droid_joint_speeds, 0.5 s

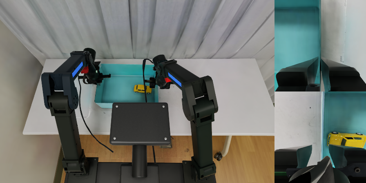R joints 18 131 93 -45 -5 19, 422 -89 72, 10 10 -99, -1 99 10, 35. L joints 0 132 99 -58 6 2, 430 242 81, -1 -10 -99, -1 99 -10, 3. Camera 2 0 875, 44 3 -90, 3 -100 -1

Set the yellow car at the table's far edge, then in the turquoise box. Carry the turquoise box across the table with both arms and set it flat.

[0.00, 0.00, -0.01, 0.01, 0.00, 0.01, 1.00, 0.00, -0.01, 0.01, -0.01, 0.00, 0.00, 1.00]
